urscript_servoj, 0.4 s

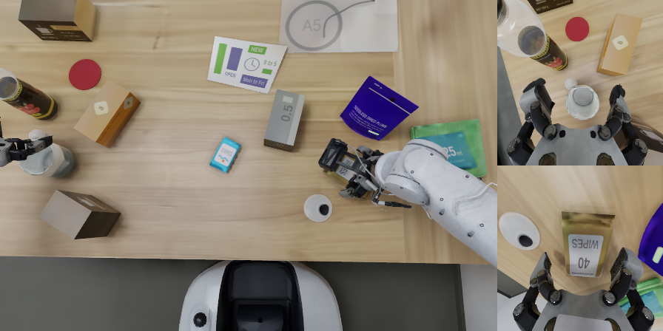R joints -16 -39 -6 -85 -24 -19 50, 437 -233 22, 12 22 -97, 87 -49 -1, 115. L joints 15 -13 3 -73 8 -17 -21, 509 527 153, 64 -14 -76, -27 -96 -5, 107. Camera 314 -8 866, 17 4 -98, 1 -100 -4
servoj([-0.2712, -0.6819, -0.1007, -1.4820, -0.4212, -0.3263, 0.8811]) # right
rq_move(11) # right
servoj([0.2535, -0.2336, 0.0512, -1.2824, 0.1376, -0.3010, -0.3702]) # left
rq_move(28) # left

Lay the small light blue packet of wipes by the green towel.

servoj([-0.1974, -0.6721, -0.0620, -1.5912, -0.3604, -0.2782, 0.9856]) # right
rq_move(26) # left
